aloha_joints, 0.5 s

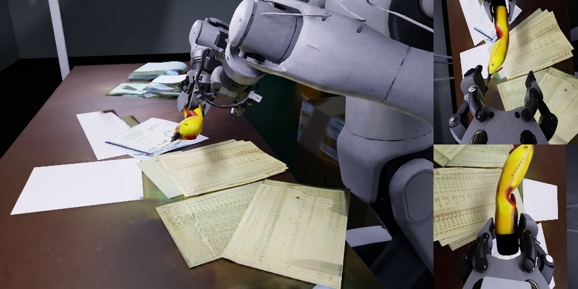R joints -48 -52 56 -102 -55 -55 47, 464 -79 130, 30 67 -68, 92 -2 39, 51. L joints 34 -42 -46 -104 42 -57 -41, 442 98 195, 20 -69 -70, -93 10 -36, 85. Camera 585 811 433, -19 -90 -40, -98 20 0
[0.599, -0.729, -0.800, -1.812, 0.732, -0.997, -0.719, 0.71, -0.846, -0.903, 0.981, -1.787, -0.958, -0.954, 0.823, 0.42]

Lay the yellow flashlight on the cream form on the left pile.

[0.222, -0.696, -0.356, -1.696, 0.950, -0.990, -0.275, 0.71, -0.623, -0.914, 0.754, -1.679, -1.000, -0.989, 0.656, 0.09]
